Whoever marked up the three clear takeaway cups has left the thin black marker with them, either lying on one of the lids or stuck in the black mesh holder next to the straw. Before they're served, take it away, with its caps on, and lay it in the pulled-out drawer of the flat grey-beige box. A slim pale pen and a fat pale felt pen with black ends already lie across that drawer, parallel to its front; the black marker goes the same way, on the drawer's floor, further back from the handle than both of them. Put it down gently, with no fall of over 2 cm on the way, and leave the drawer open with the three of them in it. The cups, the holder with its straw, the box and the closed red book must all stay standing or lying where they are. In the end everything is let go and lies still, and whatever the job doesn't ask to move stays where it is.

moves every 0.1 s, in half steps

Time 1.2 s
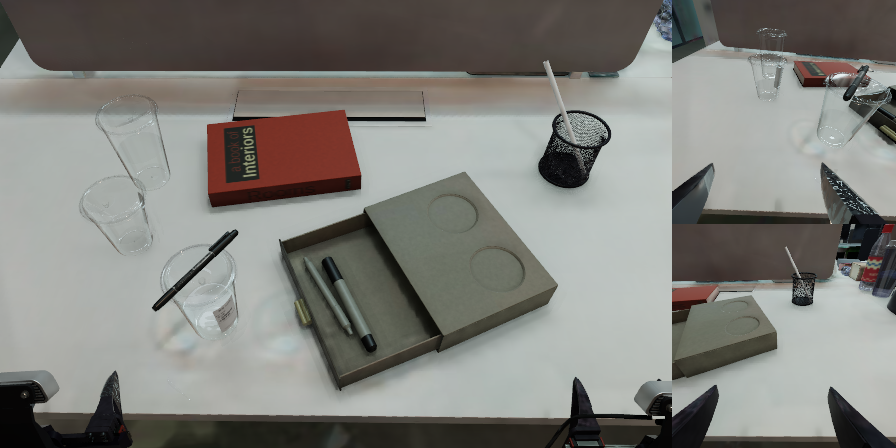C552 R577648312501525597600504497087 L424649313498525597600495503088

L506494503496504501500
L510488504491506503500
L520470514486512506500
L527462521480518508500
L535452530473524512500
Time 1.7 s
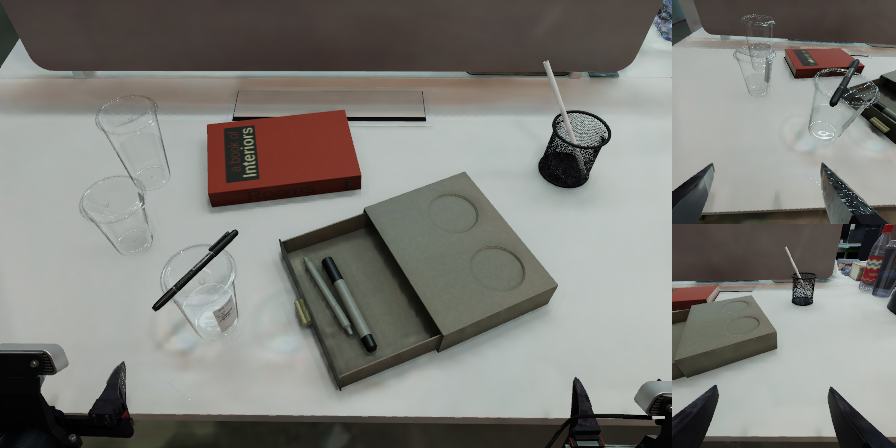C552 R577648312501525597600504497087 L428645315505538592600498495088

L542450537467528515500
L545450543463532517489
L546452544459532518489
L549454544457534517474
L548460543456534518479
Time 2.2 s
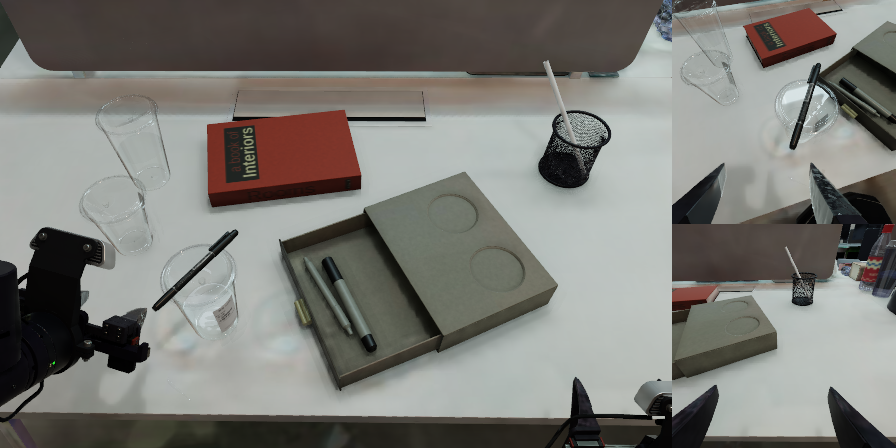C552 R577648312501525597600504497087 L437632326518563575596505473070

L548466540457534517470
L548470537457534517479
L545486534459532515482
L545498532460530514491
L539526526469524511495
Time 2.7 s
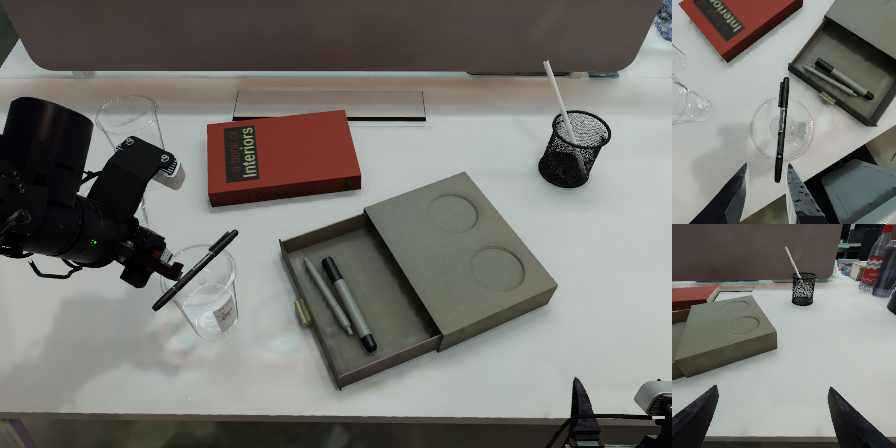C552 R577648312501525597600504497087 L448625340524587543585503447033

L535548522474520508500
L521546513484512504500
L513532507493506501500
L506512503
L504506501
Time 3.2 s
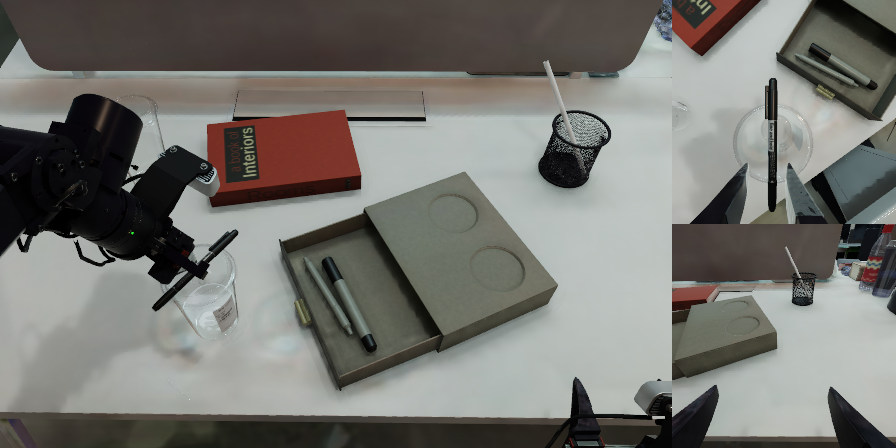C552 R577648312501525597600504497087 L452632343524591534581500441033

hold
hold
hold
L503506500
L504512501
L506510503
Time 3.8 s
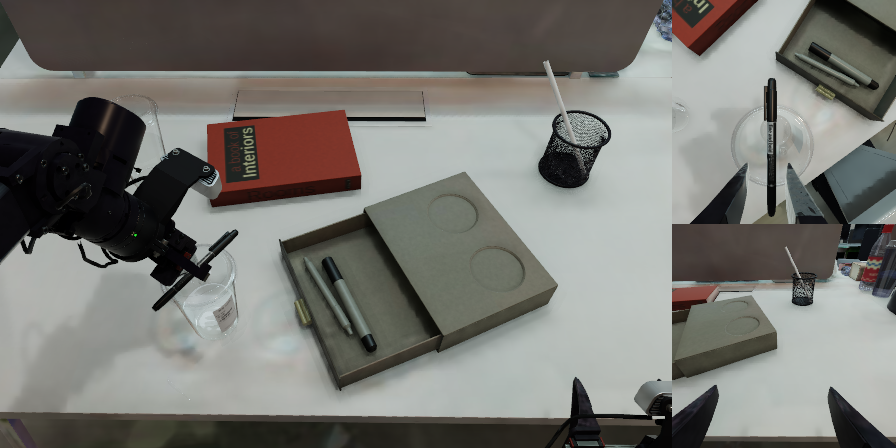C552 R577648312501525597600504497087 L452634343524591533581500441033

L506508503
L504510504
L503510503
L503510503
L504512504
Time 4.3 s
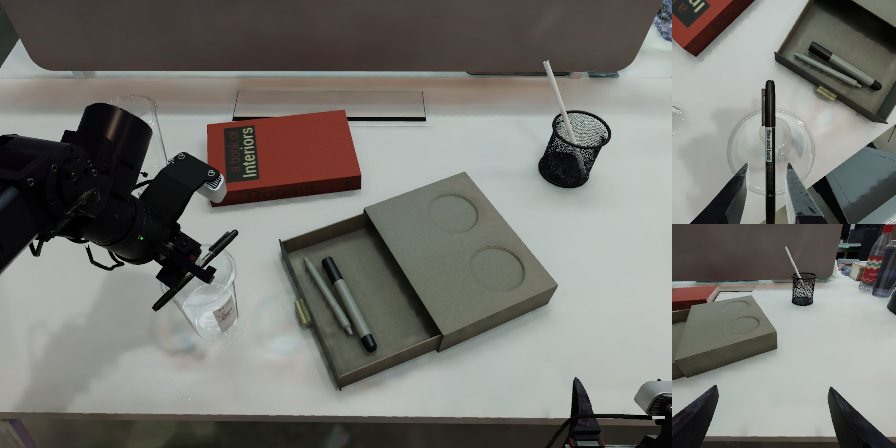C552 R577648312501525597600504497087 L453636344524591533580500441033

L503508503
L503510503
L503512503
L503510503
L503508503
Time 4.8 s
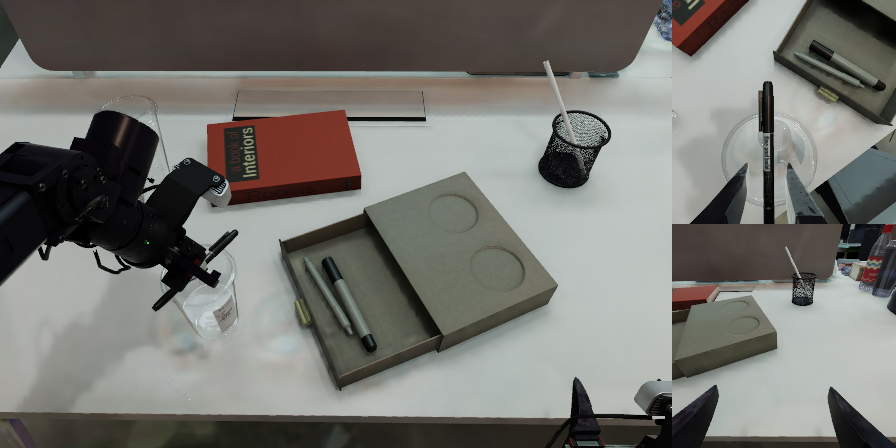C552 R577648312501525597600504497087 L454638345524591533580500440033

L501512504
L500510503
L501508501
L501506501
L500508500
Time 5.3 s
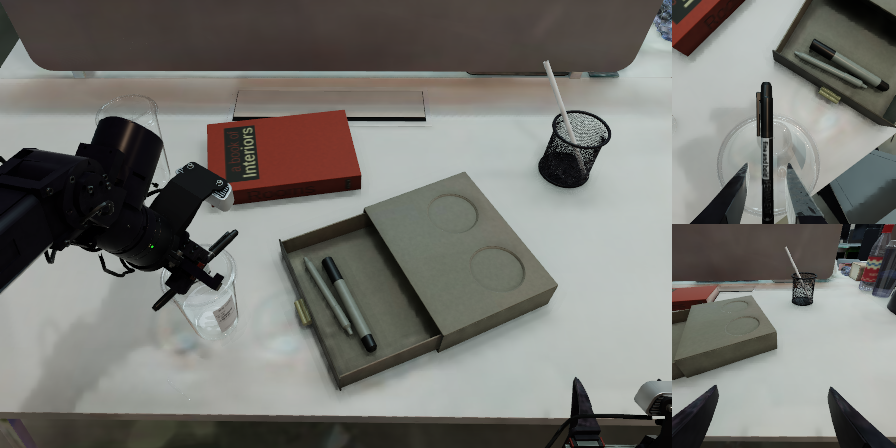C552 R577648312501525597600504497087 L454641345524591533580500440033

L499510501
L499510501
L500508500
L500512497
L500500500500500500500
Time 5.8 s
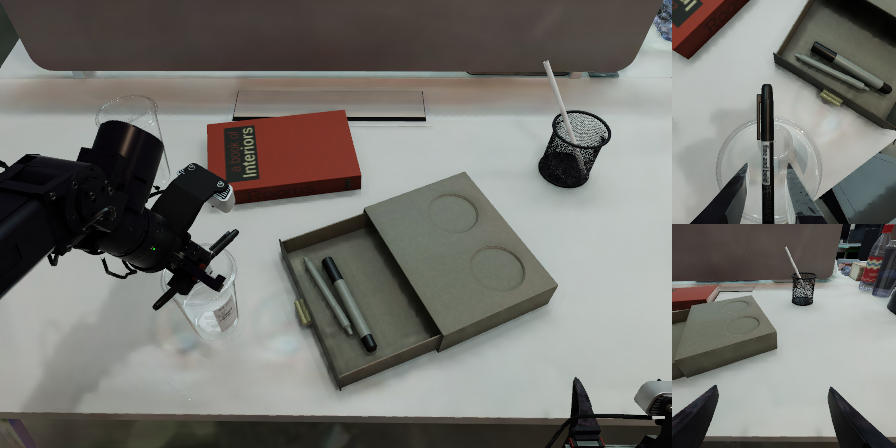C552 R577648312501525597600504497087 L455641346525590535580501440033

L500500500
hold
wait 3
L500500497500500500468
L499500499500500500468
L500502497500500500482
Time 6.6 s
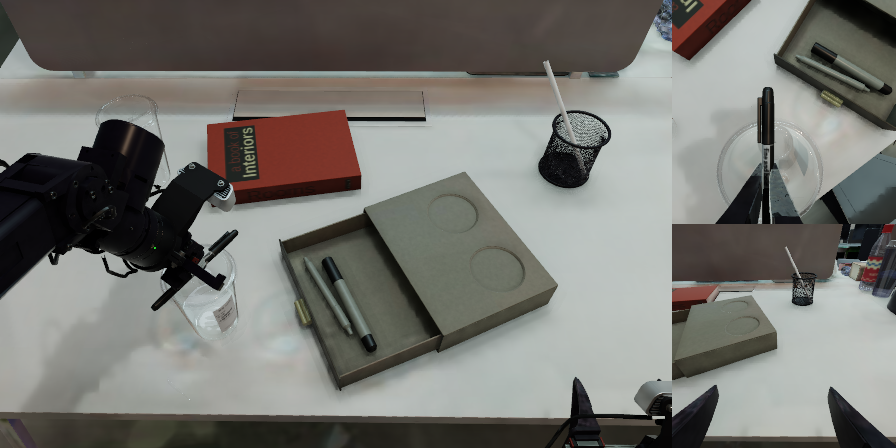C552 R577648312501525597600504497087 L455641346525590535580501440010

L500502497500500500491
L500500497500500500491
L500500497500500500491
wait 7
L499482499
L499462499
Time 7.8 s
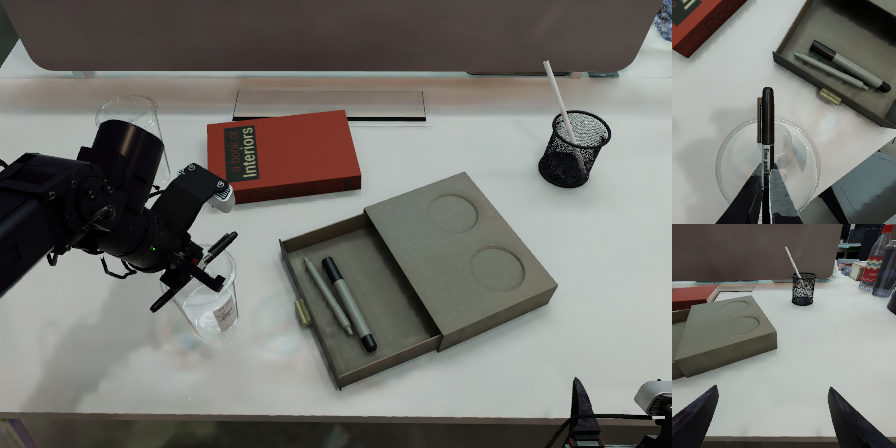C552 R577648312501525597600504497087 L455640345525591534580501440010

L521450507499488499491
L544450510499476499491
L568478509497462497491
L578498511496452496491
L589516513497444494491
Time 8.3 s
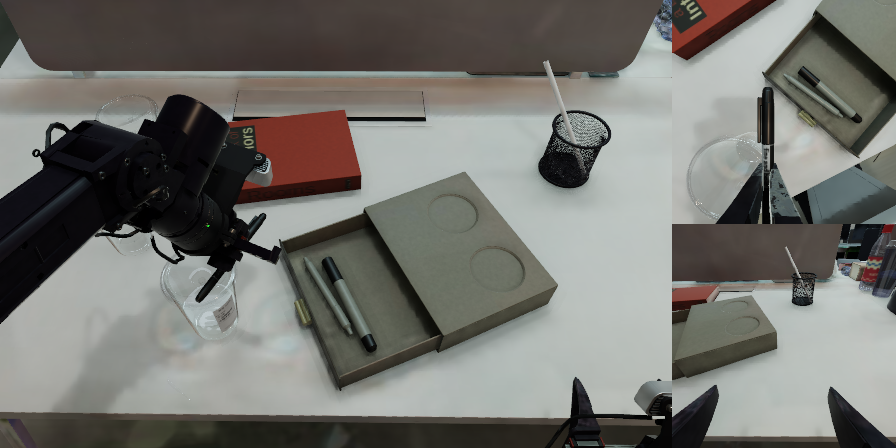C552 R577648312501525597600504497087 L467634346519592536589499455010

L593520515500440494491
L593526515504438493491
L593528515506436492491
L592534516506436492491
L592538514506436492491
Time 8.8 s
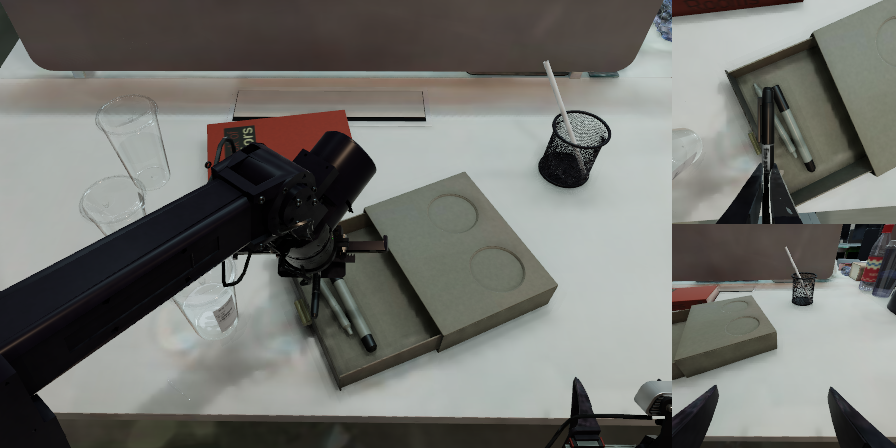C552 R577648312501525597600504497087 L492642347505592540600496497009

L581548511506440492491
L573552509506444492491
L556554512507454493491
L539556514506464494491
L521540516507476496491
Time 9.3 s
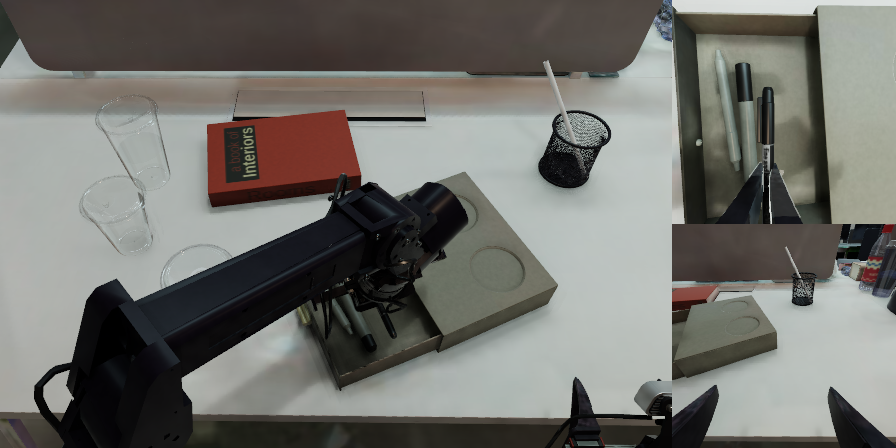C552 R577648312501525597600504497087 L510659347493591540594492535010

L510526518507486496491
L506506517507492499491
L501500513506496500491
L497496511
L496494510
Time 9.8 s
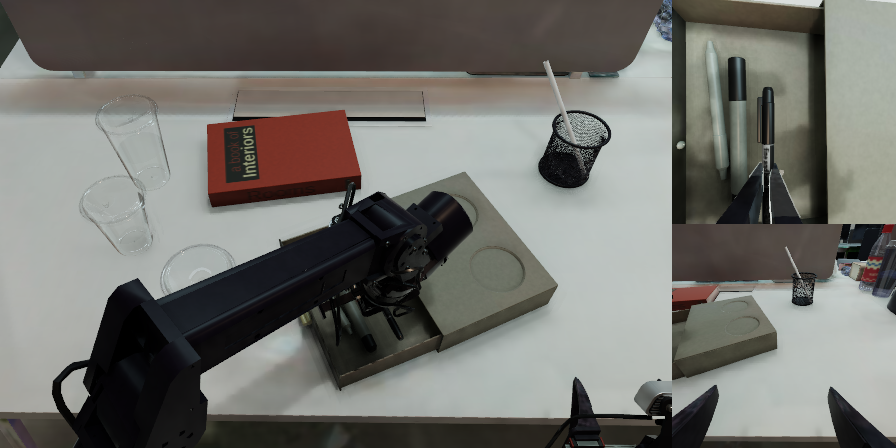C552 R577648312501525597600504497087 L512662348492591541592491538010

L497492508
L499492510
L499490510
L499490510
L499490510
L499490510
L499490510
L497490511
L497490511
L499490510
L499490510
L499490510
L499490510
L499490510
L499492507
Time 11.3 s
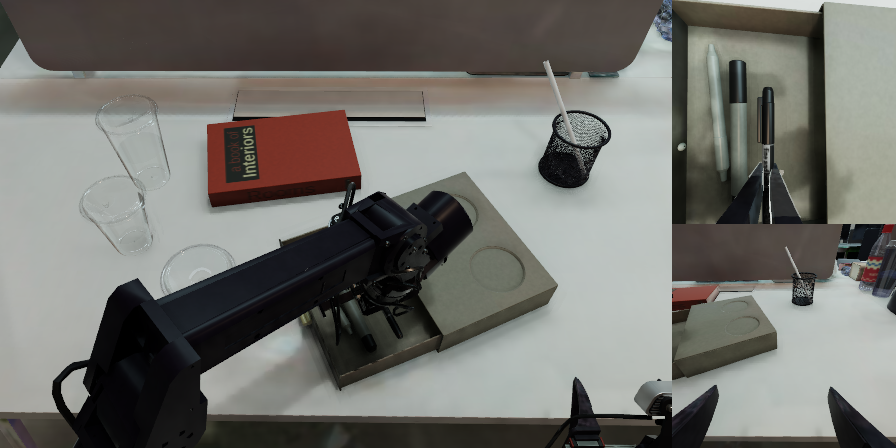C552 R577648312501525597600504497087 L511661349491590542592491538010

L500496506
L500496503
L500496503
hold
L500498503
hold
L500502506
L501508507
L500512508
L500516508
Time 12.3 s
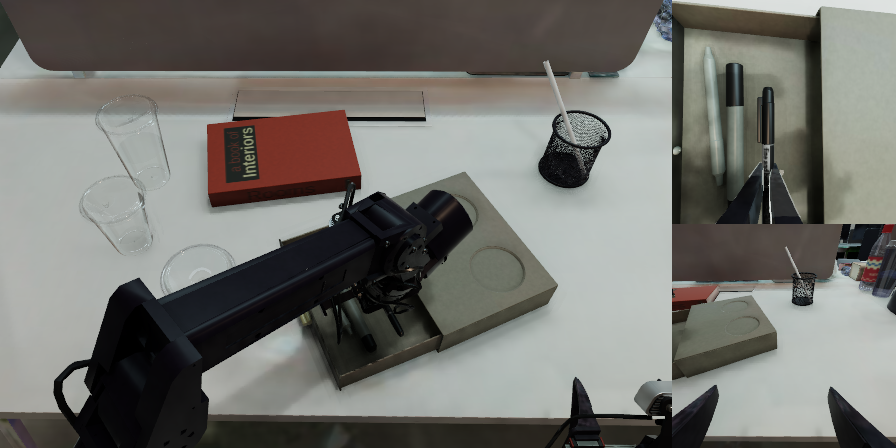C552 R577648312501525597600504497087 L512662350492590543592490539010

L499518507
L500518506
L500518506
L500518506
L500516506
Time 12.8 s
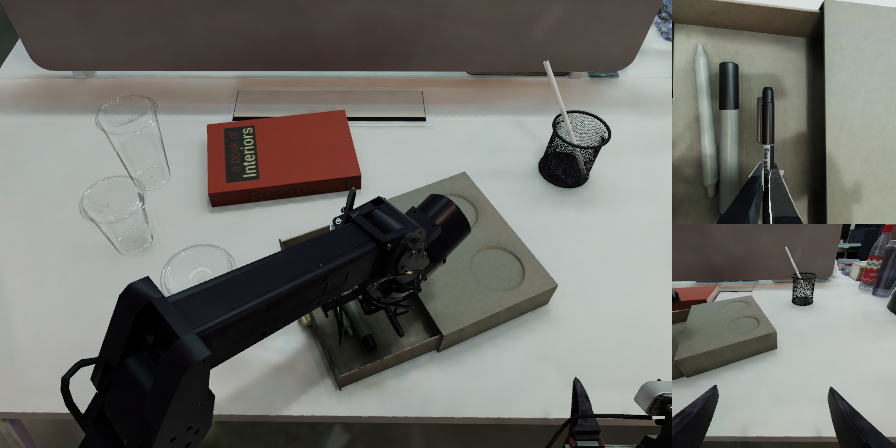C552 R577648312501525597600504497087 L512665351492590543591489539010

L499518504
L499520504
L499518504
L499518507
L500518506
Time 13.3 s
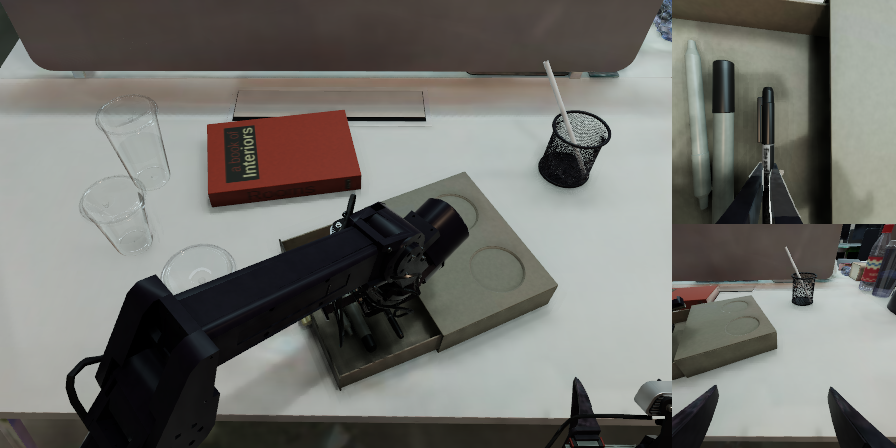C552 R577648312501525597600504497087 L512668352492590543591489540010

L499518504
L499518504
L499520504
L499520504
L499516501
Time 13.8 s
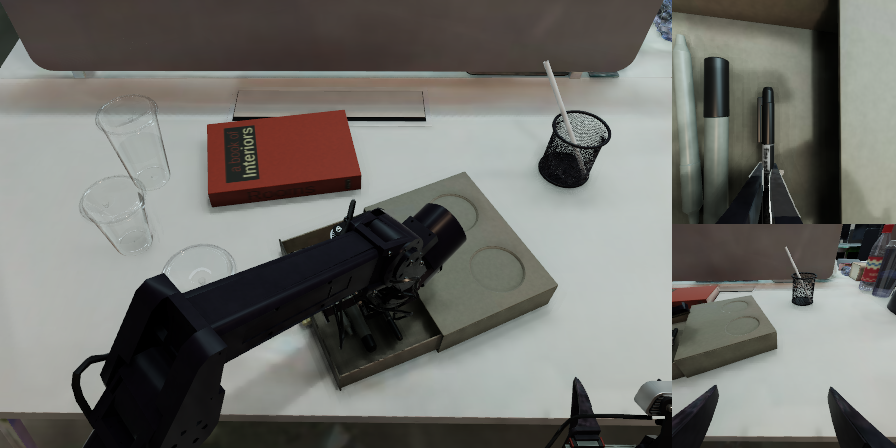C552 R577648312501525597600504497087 L512671353492590543591489540010

L499514501
L497514500
L497516497
L499516496
L500500500500500500491
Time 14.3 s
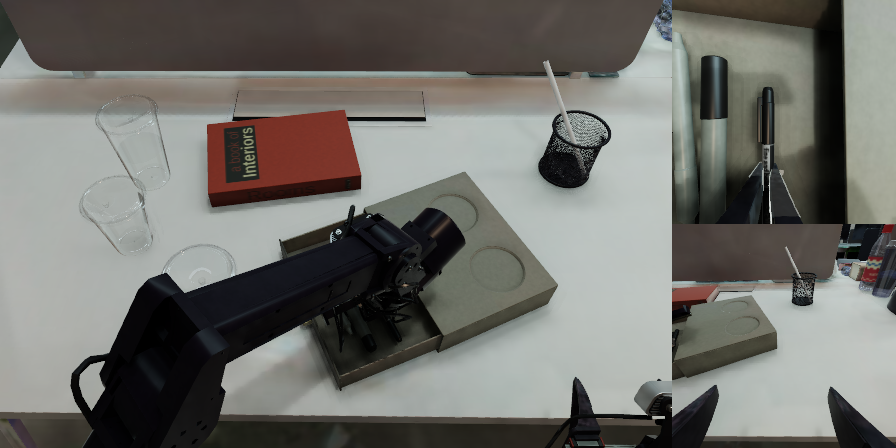C552 R577648312501525597600504497087 L512672353492589545591489540010

hold
hold
L499504499
L500504500
L500502500500500500514
L500502497500500500506
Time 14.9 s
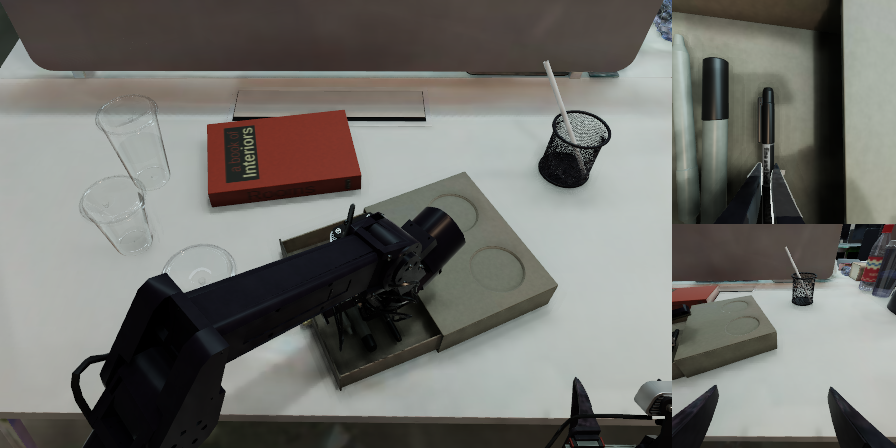C552 R577648312501525597600504497087 L512672353491589544591489540014

L500502497500500500509
hold
hold
hold
hold
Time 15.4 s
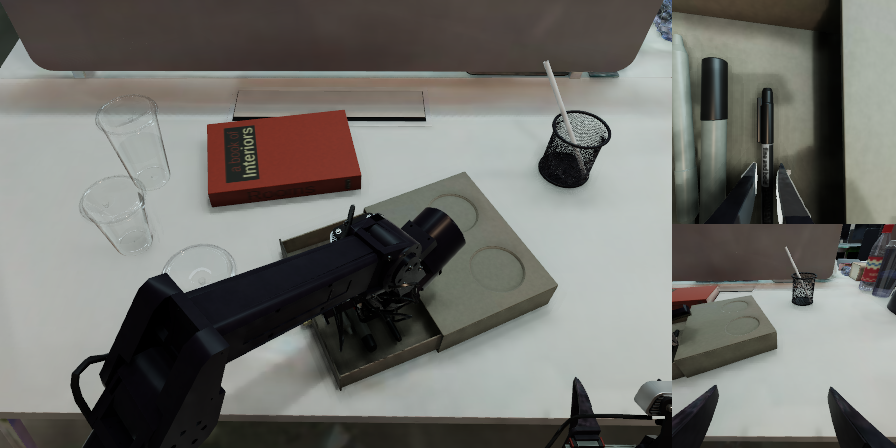C552 R577648312501525597600504497087 L512672353492589545591489540020

hold
L499488493
L500474489
L502444482
L507418476
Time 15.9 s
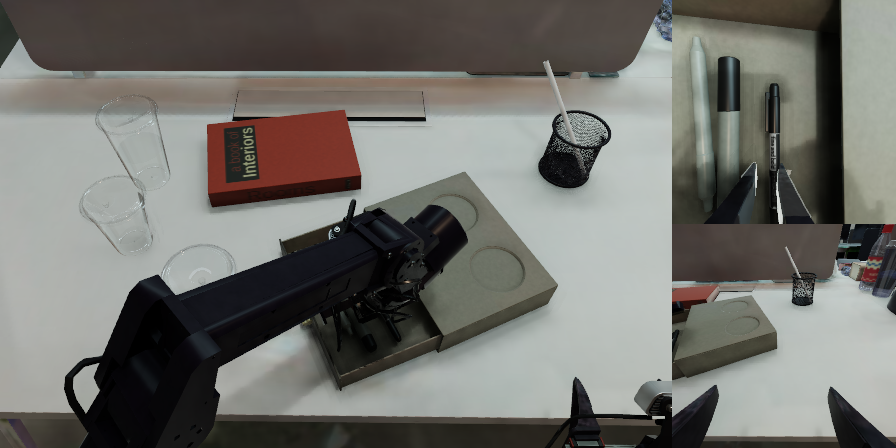C552 R577648312501525597600504497087 L511669351490590543591491540020

L507402470503500497510
L505400468501500499510
L500414469500500500528
L497428475501498501523
L497460486501498501513
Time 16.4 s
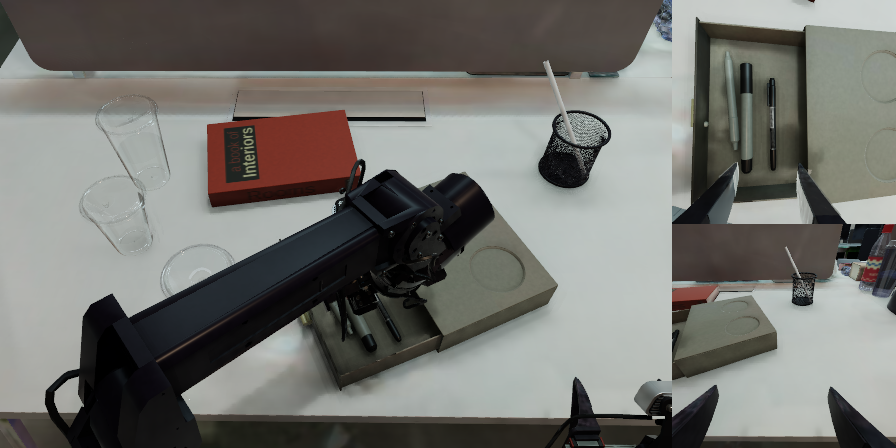C552 R577648312501525597600504497087 L513648344492590544592489539050

L497482494
L499494501
L500494503
L501494504
L501494504
L500492503
L501494504
L501494504
L501494504
L501494504
L501494504
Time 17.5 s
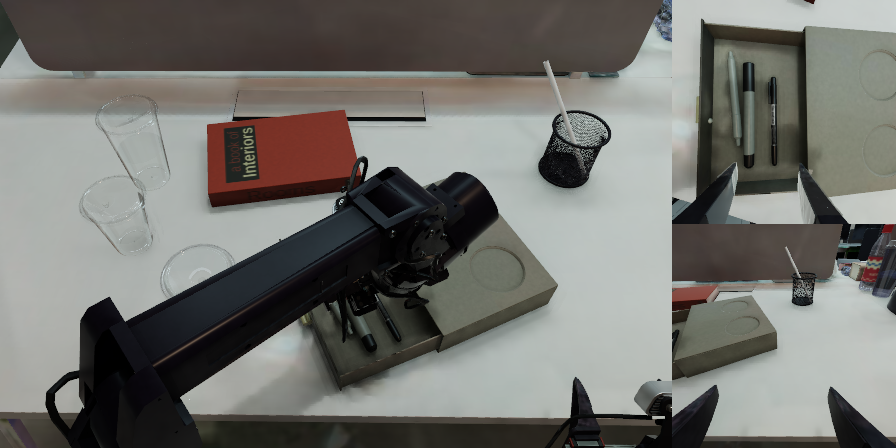C552 R577648312501525597600504497087 L513646343491589544592490539051

L500496503
L500498503
L500496503
L500498503
L500498503
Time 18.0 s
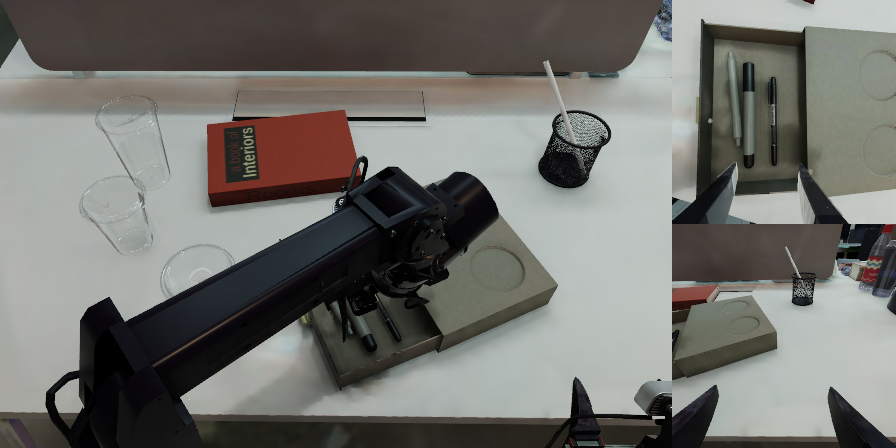C552 R577648312501525597600504497087 L513646343491589544592490539051

L500496503
L500496503
L500498503
L500498503
L500496503
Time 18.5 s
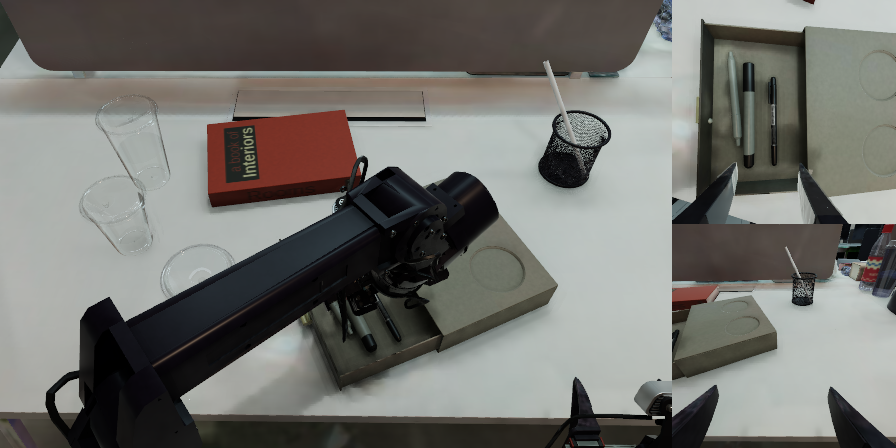C552 R577648312501525597600504497087 L513646343491589544592490539051

L500496503
L500498503
L500496503
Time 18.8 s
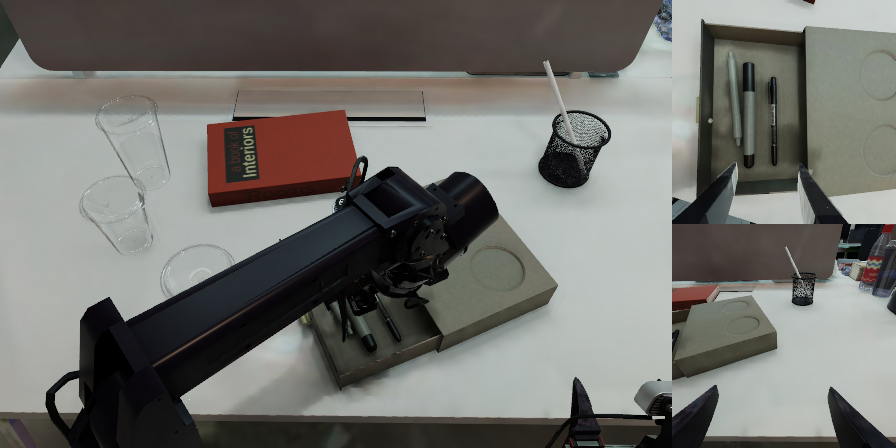C552 R577648312501525597600504497087 L513646343491589544592490539051

L500496503
L500496503
L500498503
L500496503
L500496503
L500496503
L500498503
L500496503
done
